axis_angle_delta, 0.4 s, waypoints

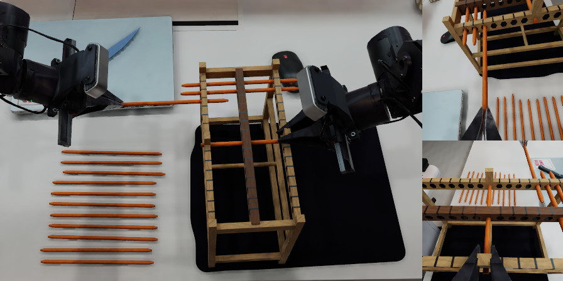R 359 -135 201, -2 86 -51, 100 1 -1, 12. L 436 128 192, 10 -79 -61, -99 1 -17, 5. Camera 0 2 830, 49 -3 -87, -6 -100 1

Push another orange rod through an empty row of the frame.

right position: 0.0 0.0 0.0; rotation: -0.48 0.60 -0.64 0.1; gripper: 0.0
left position: 0.2 -6.7 -0.1; rotation: 0.65 0.34 0.68 0.5; gripper: 0.0
